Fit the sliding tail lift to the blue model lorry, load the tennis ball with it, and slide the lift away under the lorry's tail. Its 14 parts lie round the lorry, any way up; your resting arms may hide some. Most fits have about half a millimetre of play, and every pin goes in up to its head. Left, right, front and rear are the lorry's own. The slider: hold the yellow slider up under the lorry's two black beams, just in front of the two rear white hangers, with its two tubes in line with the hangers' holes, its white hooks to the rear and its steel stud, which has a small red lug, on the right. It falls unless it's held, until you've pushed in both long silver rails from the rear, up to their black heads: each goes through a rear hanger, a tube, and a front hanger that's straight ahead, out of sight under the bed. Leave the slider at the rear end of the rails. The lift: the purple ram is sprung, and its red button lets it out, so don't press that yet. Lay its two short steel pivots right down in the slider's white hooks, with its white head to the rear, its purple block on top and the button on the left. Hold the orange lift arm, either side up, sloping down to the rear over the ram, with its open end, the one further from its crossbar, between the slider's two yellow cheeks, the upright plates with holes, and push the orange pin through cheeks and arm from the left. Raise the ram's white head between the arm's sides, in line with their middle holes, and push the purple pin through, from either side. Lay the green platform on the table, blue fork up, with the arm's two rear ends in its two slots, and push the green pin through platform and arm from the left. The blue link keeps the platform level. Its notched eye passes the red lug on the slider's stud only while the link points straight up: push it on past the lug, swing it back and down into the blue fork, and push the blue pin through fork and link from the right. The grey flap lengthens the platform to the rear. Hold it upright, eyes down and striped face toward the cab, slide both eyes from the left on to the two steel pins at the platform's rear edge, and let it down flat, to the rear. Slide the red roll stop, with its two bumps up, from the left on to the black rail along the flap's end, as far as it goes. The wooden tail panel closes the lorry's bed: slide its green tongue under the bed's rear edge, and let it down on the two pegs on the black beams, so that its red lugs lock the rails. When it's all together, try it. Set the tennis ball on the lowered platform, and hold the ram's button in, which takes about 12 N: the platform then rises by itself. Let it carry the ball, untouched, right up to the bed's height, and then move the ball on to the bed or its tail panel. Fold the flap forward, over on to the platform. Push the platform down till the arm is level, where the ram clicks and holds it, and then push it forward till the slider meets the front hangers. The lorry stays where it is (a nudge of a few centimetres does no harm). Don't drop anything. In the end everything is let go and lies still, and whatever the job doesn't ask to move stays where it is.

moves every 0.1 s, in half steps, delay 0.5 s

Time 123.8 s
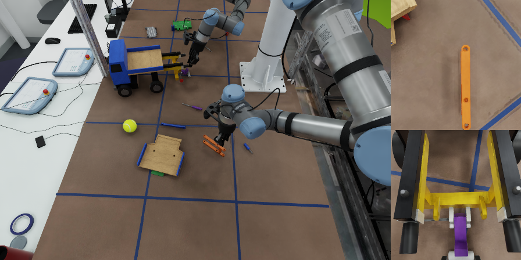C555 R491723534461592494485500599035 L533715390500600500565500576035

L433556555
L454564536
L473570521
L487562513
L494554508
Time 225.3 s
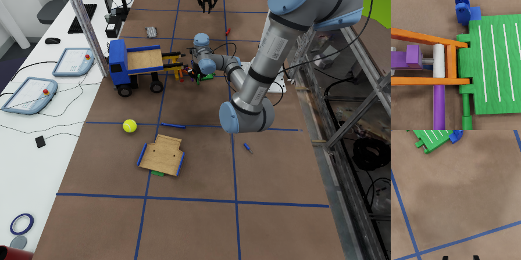C555 R519685617500600500406500535032 L506734514496598518598501518022

L446494282487404487500
L443504274487406489500
L441512271490408490500
L443514272492414492500
L444516278492418492500
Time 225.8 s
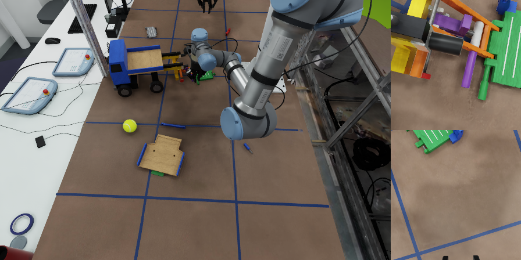C555 R519685617500600500406500535032 L502723498496599512588497547022

L448514296494428494500
L453512312494436494500
L460508340496448496500
L468506365496458496500
L475502397498468498500
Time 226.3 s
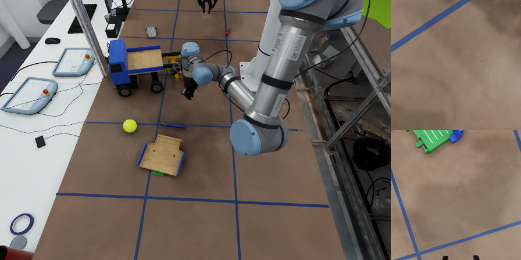C555 R519685617500600500406500535032 L494724465498600504556497583022

L482502425498478498500
L488500451500486498500
L493500470500492498500
L497500484
L500500492
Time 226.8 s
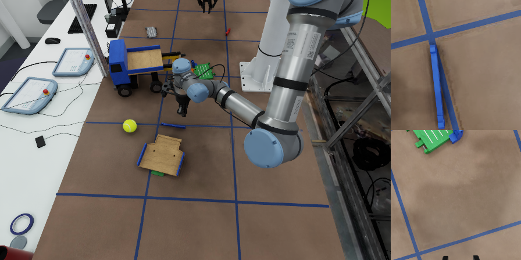C555 R519685617500600500406500535032 L487726438500600501527499596022

hold
hold
hold
hold
hold
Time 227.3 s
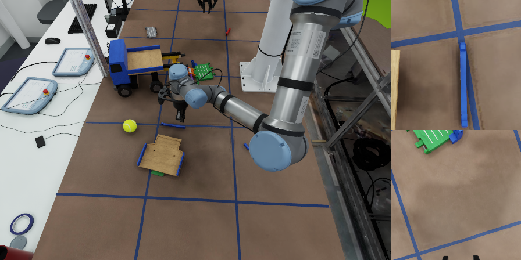C555 R519685617500600500406500535032 L485726431501600501520499598022

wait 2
L494506502500500502507
L490512502500500502507
L478530505500500502507
L466546508500500502507
L464560508
L466570510
L478574507
L488574507
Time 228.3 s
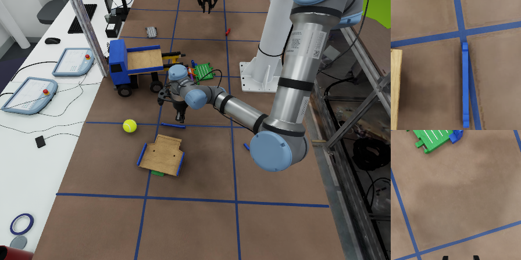C555 R519685617500600500406500535032 L484726430501600501519499598024

L496562506
L500552506
L502536506
L502522504
L504514504
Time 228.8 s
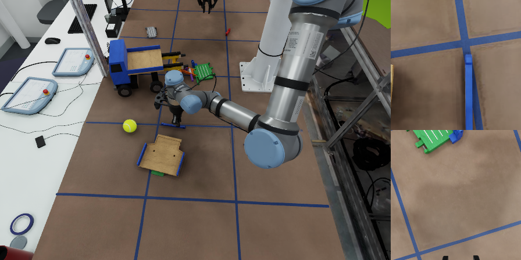C555 R519685617500600500406500535032 L479735431500600501519499598029

L504508504
L504506504
L504504504
L504504504
L502502504
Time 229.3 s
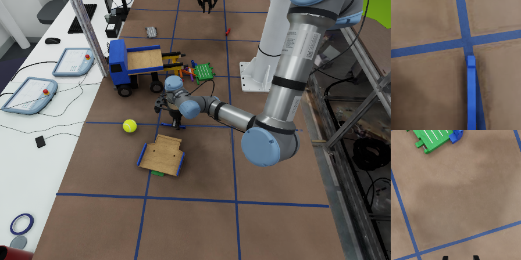C555 R519685617500600500406500535032 L478741431500600501519499598029

hold
hold
hold
hold
hold
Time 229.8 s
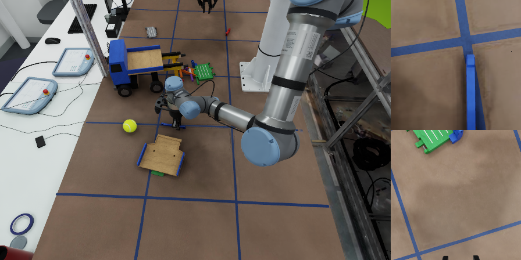C555 R519685617500600500406500535032 L479742431500600501519499598029

R498498492500504500500 L500500498498498500471
R497494484500506500500 L500500498498498500471
R492488460498518502500 L500500498498498500471
R489482438498530502500
R484474409496550504500 L500498502500500500483
R481466385494566504500 L500498502500500500491
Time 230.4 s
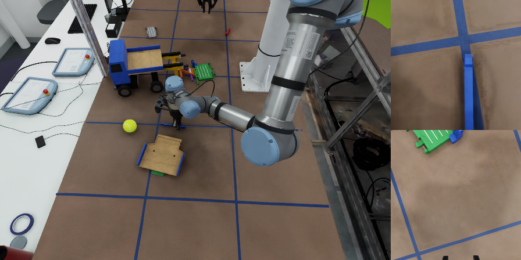C555 R519685617500600500406500535032 L479742431500600501519499598029

R475460361490588504500 L500500502500500500491
R473454345486604505500 L500500502500500500491
R472452337484616503500 L500490500
R472450335480622501500 L500478500
R472450337478626497500 L500454500502504500491
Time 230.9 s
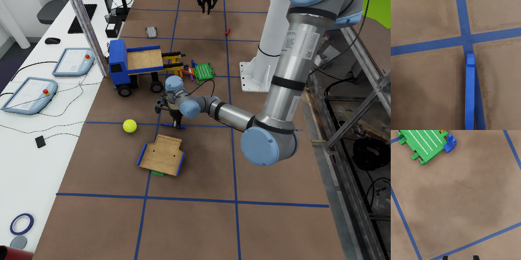C555 R518683610499600499411499546032 L479742431500600500519500598009

R472452339476628495500 L500434498504506502491
R475452343474628491500 L499414512516524509491
R475454345471628489500 L501402526527540519491
R475454347469628487500 L509392560541560530491
R475454347467628484500 L514382587554578540491
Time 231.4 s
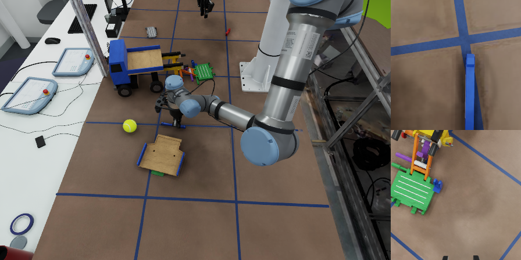C555 R514677587495600494448503585032 L479741432500600500519500598009

R475454347465628482500 L522376621562590547491
R475452345465626478500 L529370645567596553491
R475452341463626474500 L536368667569598559491
R472450339461624472500 L543368682569598563491
R472450337461618470500 L549370694569596567491
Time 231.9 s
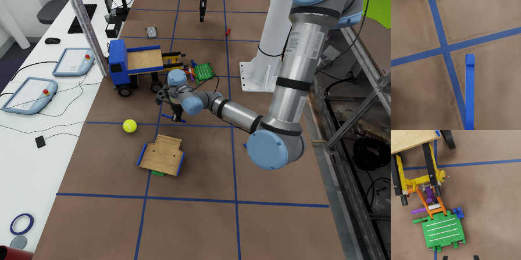C555 R510670564491598485512516598032 L480729436495599511534492594009

R472450337460614468500 L551372700569592569491
R475452345465600470500 L551376698565584567491
R477454355469588471500 L549380694563576565491
R480460375473572475500 L544390676555564557491
R483466391479558479500 L541398658550554552491
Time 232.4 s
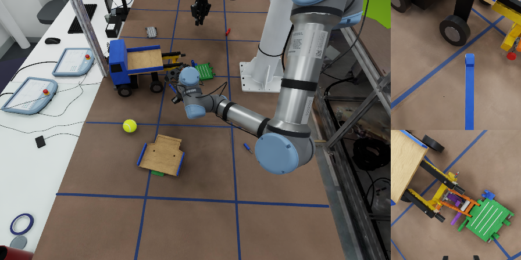C555 R505663541488596473571527565032 L484710458483586549577480560009

R488474416483542485500 L534412633540544542491
R491480436487530489500 L529424611534534534491
R494486458492518492500 L522442583525524527491
R497492474496510496500 L515458561519518519491
R499496484 L510474540511510512491
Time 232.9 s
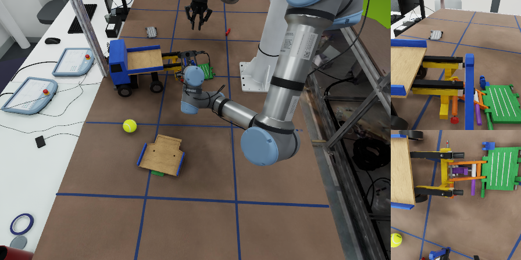C555 R501656519486592463596521516032 L491692488487558580598498517009

R502498490 L505486522506506508491
R502498494 L503494512
R502498496 L500498504
hold
hold
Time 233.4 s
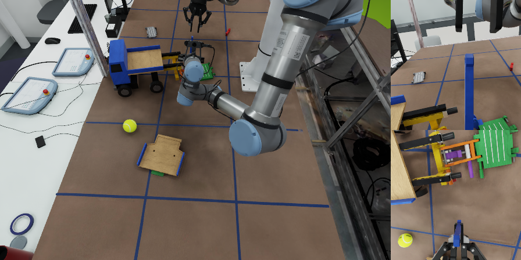C555 R500653510485590460599516500032 L495681504493542591599514501009

hold
hold
hold
R500492504
R498482508
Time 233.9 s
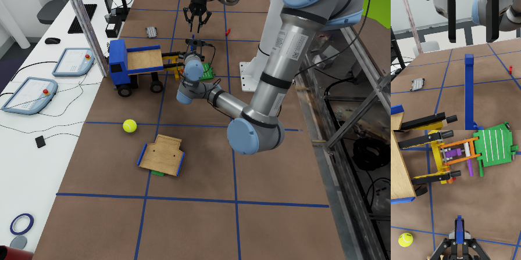C555 R500653509485590460599516499032 L496680506494540592599516499009

R499468522
R500454536
R498476542
R498502544
R496532532498502500500
R493556516
R490564500
R489570486
R489574478
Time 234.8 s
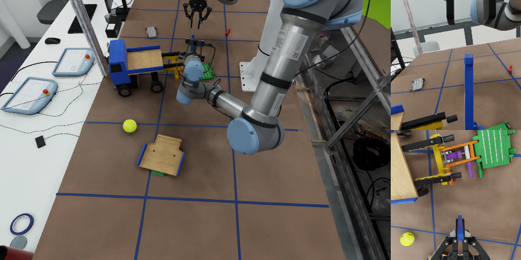C555 R500649512485590460599516499032 L495680506494540592599516499009

R489574474
R489572472
R489570472
R489562476
R491554480
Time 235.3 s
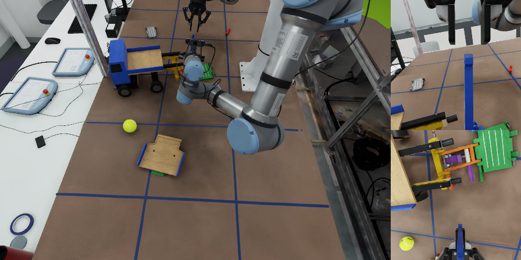C555 R499656514485590459599516499032 L495680506494540592599516499009

R493540488
R496526494
R498516498
R498510500
R500506502
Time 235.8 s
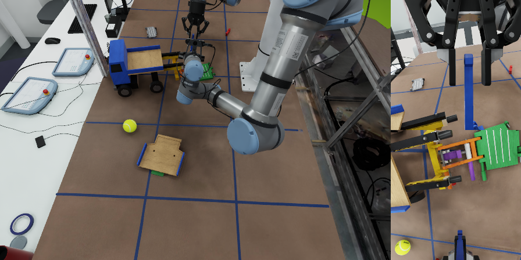C555 R497666510485590459599516499032 L495680506494540592599516499009

R500506502
R500504502
hold
hold
hold
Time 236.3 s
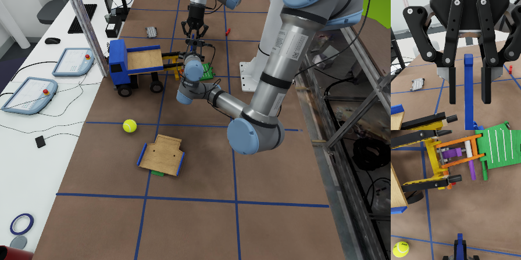C555 R497669508485590459599516498032 L495680506494540592599516499009

R500500500500500500468
R500498500500500500468
R500498500500500500468
hold
R500498500500500500482
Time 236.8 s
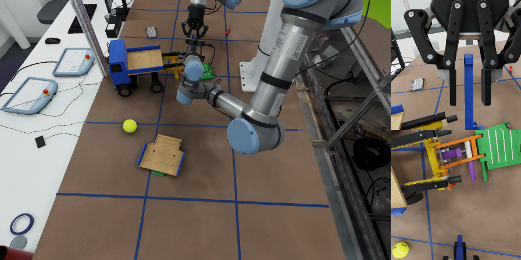C555 R497670508485590459599516498032 L495680506494540592599516499009

R500498500500500500491
R500498500500500500491
R500498500500500500491
hold
hold
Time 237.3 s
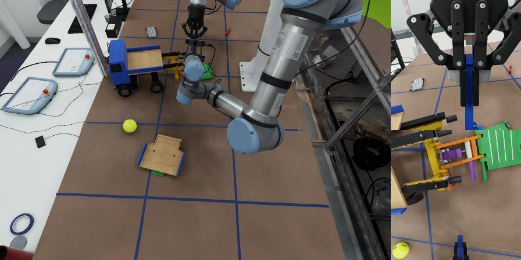C555 R497670509485590459599516498009 L496680506494540592599516499009

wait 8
L500500500500500500520
L500500500500500500520
L500500500500500500520
L500500500500500500520
L500500500500500500514
hold
hold
hold
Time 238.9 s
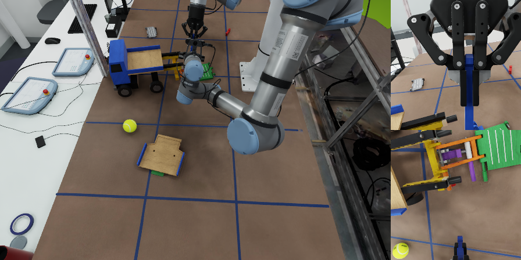C555 R497670509485590459599516498009 L496680506494540592599516499012

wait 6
L502496490
L503490480
L504480454
L505468432
L508462410498498494500
L509458397493494488500
L528474379483484473500
L546492366474474459500
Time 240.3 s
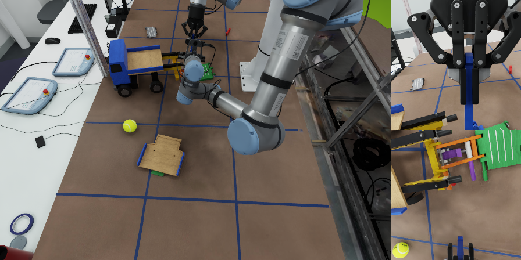C555 R497670509485590459599516498009 L496680505494540592599516500029

R496502508502504502491 L573522346462466448500
R491504516504510504491 L596546333453460442500
R480508539508524510491 L614568324445460445500
R471514561513538517491 L628582318441462447500
R456524596517558523491 L638592319440466453500
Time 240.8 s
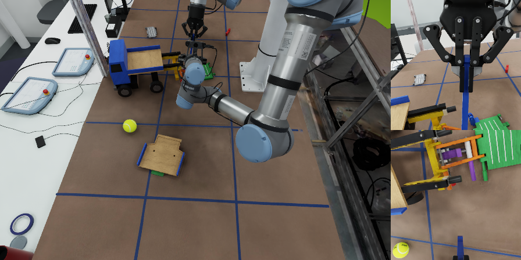C555 R497670509485590459599516498009 L497675492494543590599511502029

R446532623521572527491 L644598321438468457500
R431546657521588523491 L648602321438472465500
R422558682519598517491 L648604323438476469500
R415572698514606505491 L648604323439482475500
R414580706508610496491 L648606323439486479500
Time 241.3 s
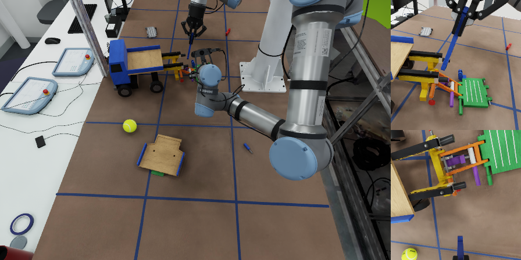C555 R494670512478590463597520490009 L511682467492565575597487522029

R415590700501614482491 L646604323439490485500
R419598690497616472491 L646604321439492489500
R433602653490612454491 L644602323442496493500
R448600621483608443491 L640600323446498497500
R467584572479594435491 L630592336452502498500
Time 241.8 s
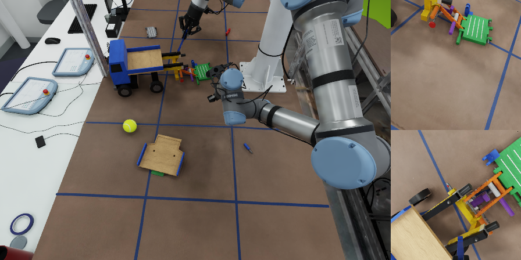C555 R484677535458590487582532452009 L532698440497586550589479541029

R481564531475580435491 L619582346458504500500
R494540492480558449491 L600568369466504502500
R500522468484540463491 L585558388472504503500
R504510460491524478491 L562542415480504503500
R506504458495514488491 L547532436486504503500
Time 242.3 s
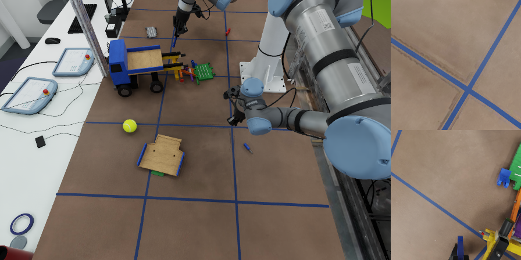C555 R473692561473596506546519413009 L554714414501598521586488550029

R507502470498508494491 L530520459490502500500
R505502480 L519512475494502500500
R505504488 L509506488
R504504492 L506504492
R504502496 L504502496
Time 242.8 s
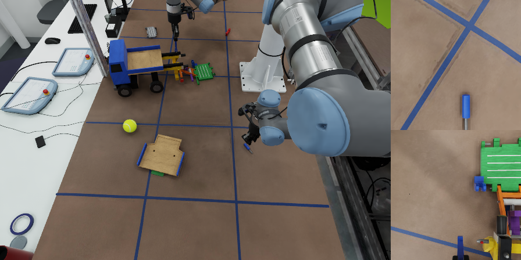C555 R471698561498600501522502402009 L568724396500600505586497550029

R504502496 L504502496
R502502498 L502502498
hold
hold
hold
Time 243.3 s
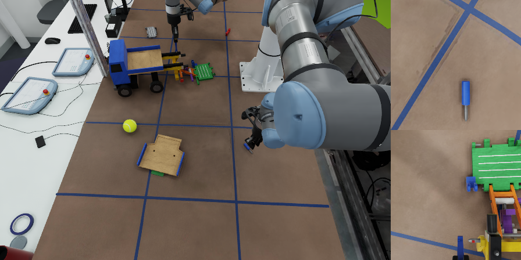C555 R472698558500600500518500402009 L571726391500600501587500549029

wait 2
R502500496
R502498492
R503498488
R503498484
R503500480
R503500478
R503500478
R505500478
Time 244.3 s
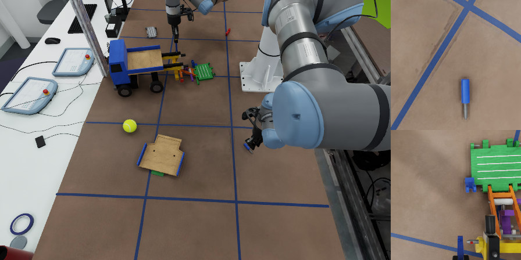C555 R472698557500600500518500402009 L572726391500600501587500549029

R505500478
R505500478
R505500480498500502491
R503500482
R503500488498500504491
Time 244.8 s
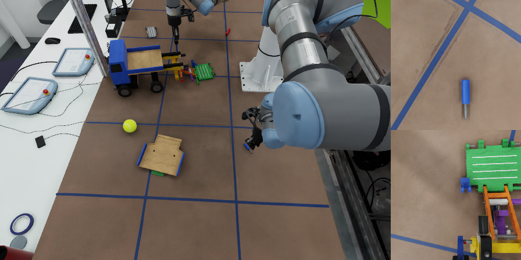C555 R473698554500600500518500402009 L571726391500600501587500549029

R506500492498500506491
R508500496497500512491
R510502500497500516491
R514502503495500522491
R516502503495500526491
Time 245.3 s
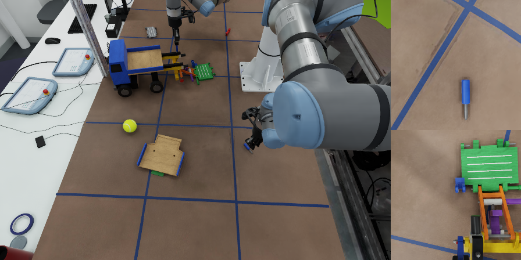C555 R473698551500600500518500402009 L571726391500600501587500549029

R516502503495500526491
R516502503495500524491
R512502503495500518491
R508502502497500512491
R504502502498500508491
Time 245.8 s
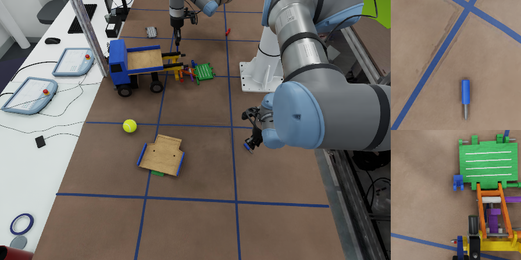C555 R474698550494600499518500402009 L571726391500600501587500549029

hold
hold
hold
hold
hold
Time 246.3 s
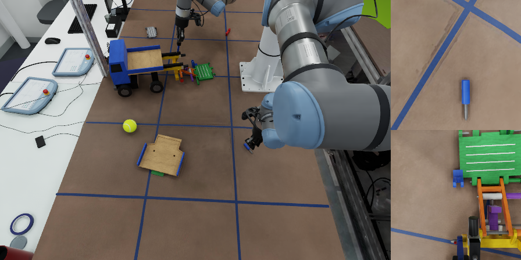C555 R476698551483598497518500402009 L571726391500600501587500549029

hold
R508502504500500502491
R516504505498500504491
R528508509498500508491
R539514510499500512491
R545520510499500514491
R547524510497500514491
R547528510497500516491
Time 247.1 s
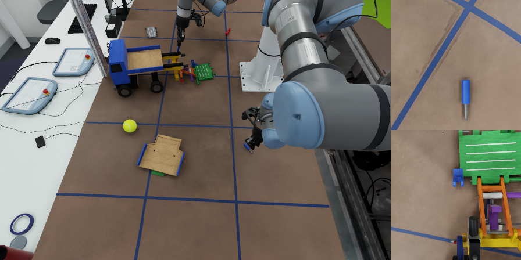C555 R477698551481598496518500402009 L571726391500600501587500549029

R547532510497500516491
R545536510497500516491
R541540510497500514491
R537544510497500514491
R534546508497500514491
